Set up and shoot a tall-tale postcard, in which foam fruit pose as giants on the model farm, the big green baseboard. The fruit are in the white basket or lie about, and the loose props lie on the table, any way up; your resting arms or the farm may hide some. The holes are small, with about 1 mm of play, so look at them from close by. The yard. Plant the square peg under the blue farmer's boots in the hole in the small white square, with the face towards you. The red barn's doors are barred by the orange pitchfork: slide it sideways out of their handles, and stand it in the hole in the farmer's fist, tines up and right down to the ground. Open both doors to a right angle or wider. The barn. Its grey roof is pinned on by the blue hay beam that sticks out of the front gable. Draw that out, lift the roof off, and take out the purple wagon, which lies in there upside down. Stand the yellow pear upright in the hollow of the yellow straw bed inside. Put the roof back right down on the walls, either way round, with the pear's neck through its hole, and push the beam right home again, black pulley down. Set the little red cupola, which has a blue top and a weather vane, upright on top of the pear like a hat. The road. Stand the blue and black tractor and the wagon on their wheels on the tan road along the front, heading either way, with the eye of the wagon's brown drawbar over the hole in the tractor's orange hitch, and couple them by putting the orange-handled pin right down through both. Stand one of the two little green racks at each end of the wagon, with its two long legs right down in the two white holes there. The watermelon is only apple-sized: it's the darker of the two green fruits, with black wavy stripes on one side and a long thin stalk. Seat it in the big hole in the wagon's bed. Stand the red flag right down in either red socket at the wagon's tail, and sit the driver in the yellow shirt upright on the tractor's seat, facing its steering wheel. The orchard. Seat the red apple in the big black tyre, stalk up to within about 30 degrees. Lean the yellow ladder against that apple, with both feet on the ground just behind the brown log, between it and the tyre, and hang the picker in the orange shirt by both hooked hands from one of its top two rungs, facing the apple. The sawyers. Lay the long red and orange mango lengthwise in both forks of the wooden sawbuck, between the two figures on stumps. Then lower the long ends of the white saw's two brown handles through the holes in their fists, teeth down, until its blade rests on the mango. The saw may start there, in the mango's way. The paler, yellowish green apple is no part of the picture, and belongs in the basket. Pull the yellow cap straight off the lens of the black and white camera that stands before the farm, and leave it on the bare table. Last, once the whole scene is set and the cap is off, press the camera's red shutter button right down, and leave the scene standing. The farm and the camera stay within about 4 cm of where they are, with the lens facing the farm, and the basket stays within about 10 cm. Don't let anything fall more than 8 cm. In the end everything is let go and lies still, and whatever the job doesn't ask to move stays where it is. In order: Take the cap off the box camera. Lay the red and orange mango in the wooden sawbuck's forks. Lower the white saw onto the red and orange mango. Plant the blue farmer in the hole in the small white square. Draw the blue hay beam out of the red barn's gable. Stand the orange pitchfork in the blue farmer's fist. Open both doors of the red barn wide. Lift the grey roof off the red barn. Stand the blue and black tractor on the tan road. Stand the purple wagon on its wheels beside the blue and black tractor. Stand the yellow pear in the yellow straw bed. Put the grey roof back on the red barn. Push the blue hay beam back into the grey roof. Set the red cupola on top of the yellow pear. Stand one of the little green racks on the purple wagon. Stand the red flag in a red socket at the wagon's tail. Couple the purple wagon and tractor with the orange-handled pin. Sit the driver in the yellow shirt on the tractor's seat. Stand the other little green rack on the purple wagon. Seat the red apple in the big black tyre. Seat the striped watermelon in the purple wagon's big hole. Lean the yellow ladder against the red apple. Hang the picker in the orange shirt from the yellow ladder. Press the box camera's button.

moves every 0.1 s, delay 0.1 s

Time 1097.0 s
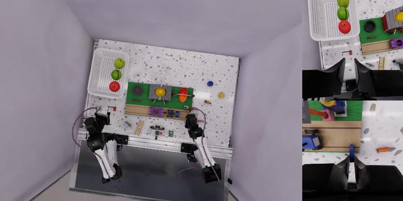C587 R573849224501593536600503492011 L432798243517564575597501476027

R500471499
R500478497
R500481497
R500484499
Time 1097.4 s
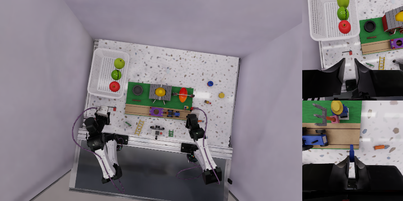C587 R573843225501593536600503492011 L432798243517564575597501476027

R500486500
R500487501
R499487502
R499487503
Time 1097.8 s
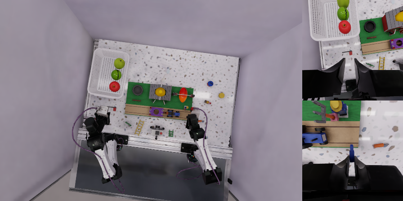C587 R573843224501594535600502492011 L432798243517564575597501476027

R499487504
R499489504
R499494502
hold
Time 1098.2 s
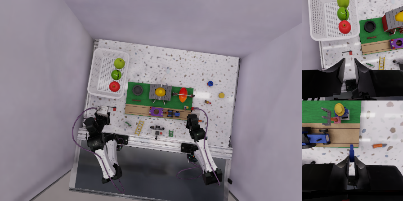C587 R573839225500593537600503492011 L432798243517564575597501476027

hold
hold
hold
hold
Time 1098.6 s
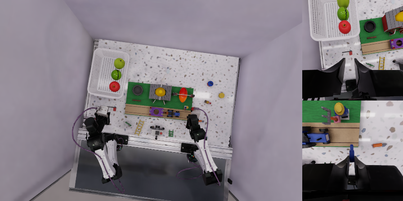C587 R573839224500593537600503492011 L432798243517564575597501476027

R496489504
R493478507
R486458513500501499490
R480447514
R473460514497502497490
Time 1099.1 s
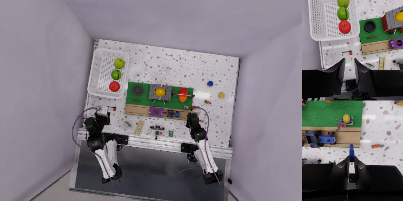C587 R570830229499592540600504493011 L432798243517564575597501476027

R471478513497504496490
R470497511495505494490
R480504507496506494490
R477506511499507495490
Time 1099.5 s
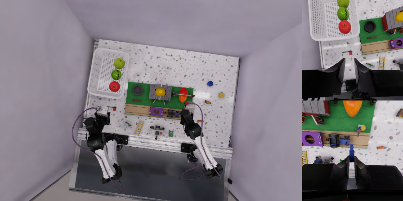C587 R558820234499592538600503496011 L432798243517564575597501476027

R474507512502507496490
R466510516503506496490
R471510515503505497490
R470510515504506497490
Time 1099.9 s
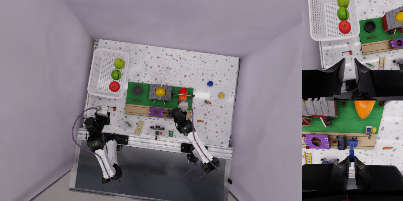C587 R549822237502593537600500494011 L432798243517564575597501476027

R467510516506506498490
R459511517507505498490
R466511514507504499490
R467514513507505499490
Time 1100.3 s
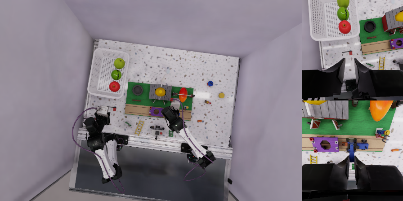C587 R538826239504592538600498494011 L432798243517564575597501476027

R467515512508505499490
R461518512508505499490
R469515510507504499490
R475517509507505500490
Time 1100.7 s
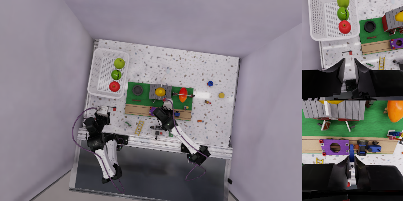C587 R527830240504591541600498494011 L432798243517564575597501476027

R480516509507505500490
R480517509507505500490
R484515507506504499490
R487512510506503499490
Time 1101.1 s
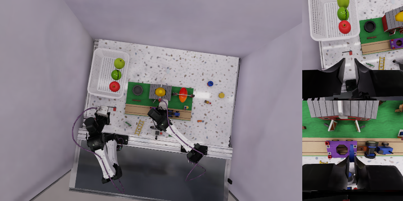C587 R521835241505590543600498492011 L432798243517564575597501476027

R490508513506503500490
R491507514506503500490
R494506514505503499490
R497504515504503499490
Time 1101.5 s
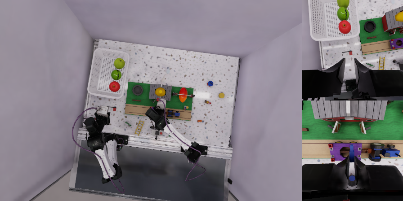C587 R518838242504590544600499492011 L432798243517564575597501476027

R499503516504503499490
R501502515504503499490
R502503514503502498490
R504504515503502498490
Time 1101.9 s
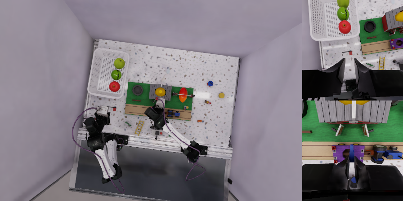C587 R516838244504589545600500492011 L432798243517564575597501476027

R504504513503502498490
R504504510503501497490
R503504507502501497490
R502504507502501497490
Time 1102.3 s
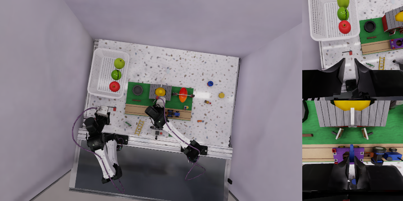C587 R516838246504589546600501490011 L432798243517564575597501476027

R503504507502501497490
R504504506502501497490
R504504505502500497490
R503502504
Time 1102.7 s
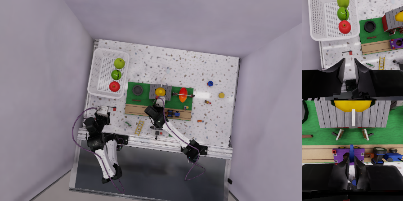C587 R516838247505589546600500490011 L432798243517564575597501476027

R502501503
R502501502
R501501500
R501502499
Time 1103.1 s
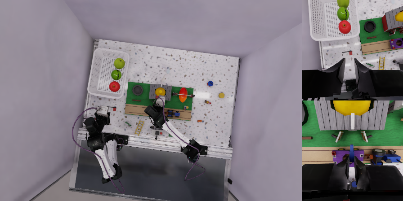C587 R517838248506588548600499490011 L432798243517564575597501476027

R501502499
R500502498
R501502498
R501502498
R501502498
R501502498
R501502498
R502502504
R504502510
R503502511
R501500513
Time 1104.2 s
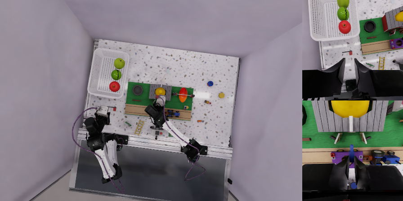C587 R518839249507588547599497490011 L432798243517564575597501476027

R497496512
R494493513501499503490
R492491512501499504490
R492490512502499504490
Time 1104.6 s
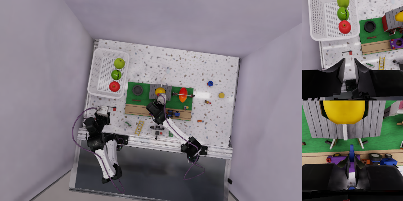C587 R520841252510588546599495489011 L432798243517564575597501476027

R492491511501499504490
R491492510501499504490
R491492510501499504490
R492492508501499504490
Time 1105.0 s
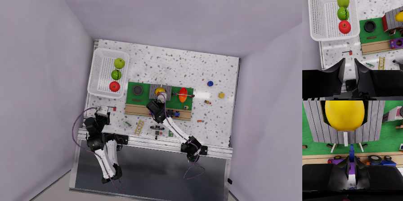C587 R520841254510588547599495489011 L432798243517564575597501476027

R492492508501499504490
R491491507501499504490
R490491507501499504490
R490491505501499504490
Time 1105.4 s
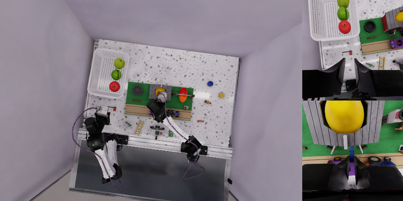C587 R521841255510588547599495489011 L432798243517564575597501476027

R491492504500499504490
R492492504500499504490
R492492504500499504490
R493493503501499504490
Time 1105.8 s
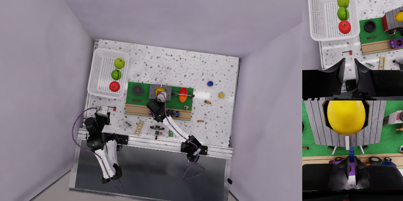C587 R520840255509588547599496490011 L432798243517564575597501476027

R495494503
R497496503
R498496503
R498496503
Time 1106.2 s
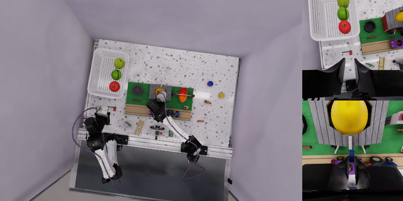C587 R519840255507588546599497490011 L432798243517564575597501476027

R498496503
R498497503
R499497502
R499497502
R499497502
R499497502
R499497502
R499497502
R499497502
R499497502
R499497502
R499499494500500500490
R499501486
R498499479
R500500473
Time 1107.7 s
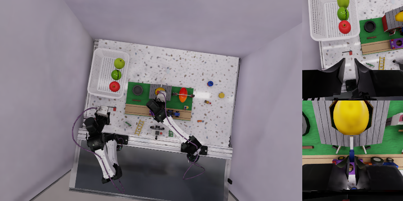C587 R518839256505588548600500490011 L432798243517564575597501476027

R501502469498501497490
R504505469497501496490
R509510475495502495490
R512512482495502494490
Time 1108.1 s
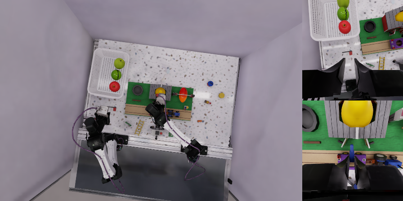C587 R515835252500586552600505492011 L432798243517564575597501476027

R512512488494502493490
R513513491494502493490
R514513493494502493490
R513513493494501493490
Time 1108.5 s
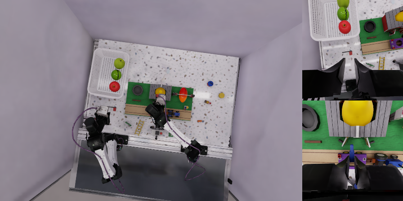C587 R514835252499585552599506492011 L432798243517564575597501476027

R512513494494501493490
R511513495494501493490
R510513494494500493490
R509513492494500493490
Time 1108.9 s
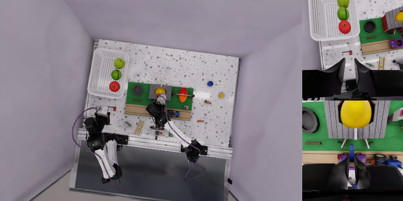C587 R515835253500585552599506490011 L432798243517564575597501476027

R509514491493500492490
R509515490493499492490
R509515490493499492490
R510517489492500491490
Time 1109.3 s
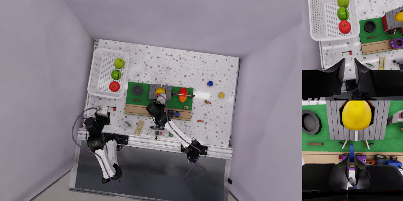C587 R515834254499585553599507490011 L432798243517564575597501476027

R510516489493500492490
R510514489493500493490
R509508490495500495490
R507504492497500496490
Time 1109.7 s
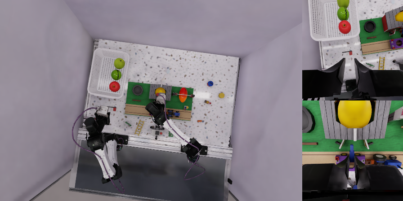C587 R516837253503587549599502490011 L432798243517564575597501476027

R504502495
R502501498
hold
hold
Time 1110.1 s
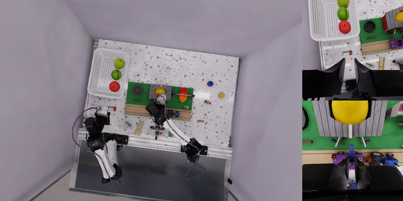C587 R518838251506588547599499490011 L432798243517564575597501476027

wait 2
R499501505
R499501509
R498500511501499501490
R497498511
R497496511502499502490
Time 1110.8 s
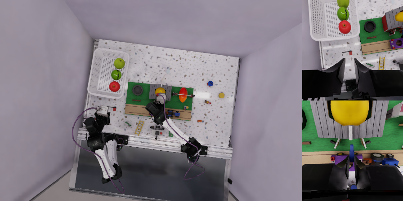C587 R518839252507588547599497490011 L432798243517564575597501476027

R496495512503499502490
R495496511503499502490
R496496511502499502490
R496496511502499502490
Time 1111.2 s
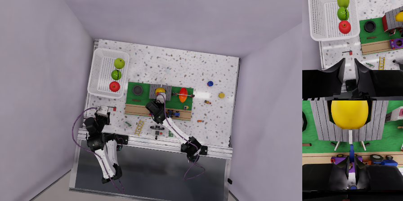C587 R518839253507588547600497491011 L432798243517564575597501476027

R497496512502499502490
R497496509502499502490
R496496507502499502490
R495496506502499503490
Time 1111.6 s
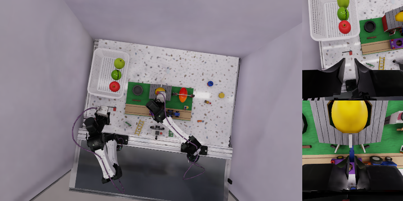C587 R519839255507588547599497491011 L432798243517564575597501476027

R495496506502499503490
R495496506502500503490
R496496505
R496497503
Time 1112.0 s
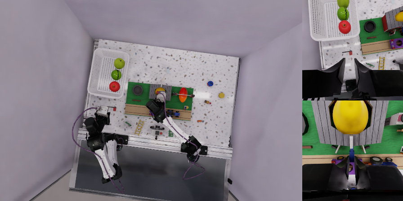C587 R518839256507587548600497491011 L432798243517564575597501476027

R498498502
R498499501
R498499501
R498499501
R498499501
R498499501
R498499501
R498499501
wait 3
R500499504
R500499507
R500499508
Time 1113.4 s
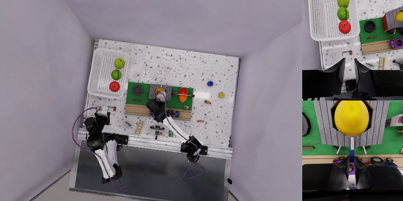C587 R518839256506588548600499491011 L432798243517564575597501476027

R501499510
R500498512
R500498510
R500498509
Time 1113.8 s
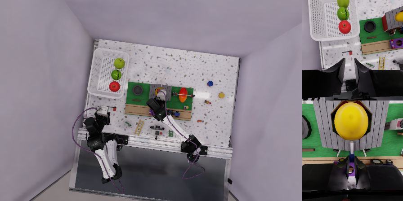C587 R518839259506588548599499490011 L432798243517564575597501476027

R500498506
R500498504
R500498503
R500498504
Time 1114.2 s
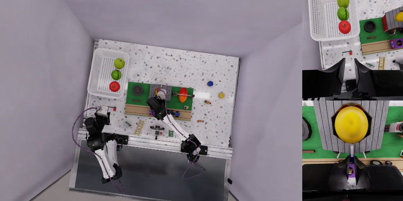C587 R518839260506588548600499491011 L432798243517564575597501476027

R499498503
R499498503
R499498503
R499498503
R499498503
R499498503
R499499503
R499499503
R499499503
R499499503501501501524
R499499503501500501524
R500499503501500501522
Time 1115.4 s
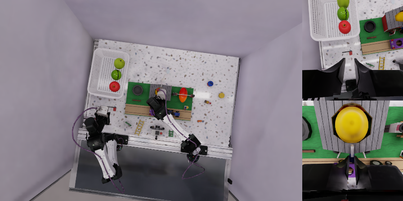C587 R517838261504587549600501491023 L432798243517564575597501476027

R506506493497500497500
R509510487494500495500
R508510487495500495500
R508510487495500495500
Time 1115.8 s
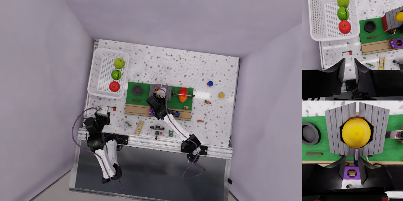C587 R516836264502585552599504490034 L432798243517564575597501476027

R506501486495500496500
R504493486496500497500
R503484485497500498500
R500475485
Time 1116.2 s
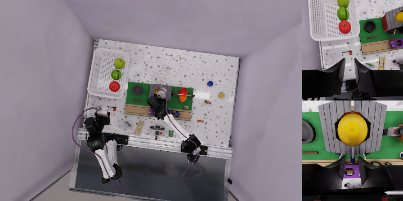C587 R518837262505587549600500490034 L432798243517564575597501476027

R497470486500500501500
R496467487501500502500
R496467489
R496468492502501503500
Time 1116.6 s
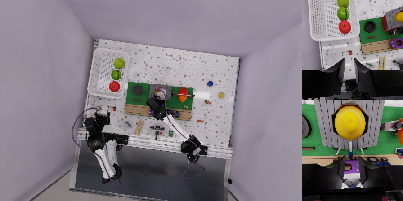C587 R519835258508589546600496492034 L432798243517564575597501476027

R496472494503501504500
R495476496503501504500
R496479496503501504500
R496480497503501504500
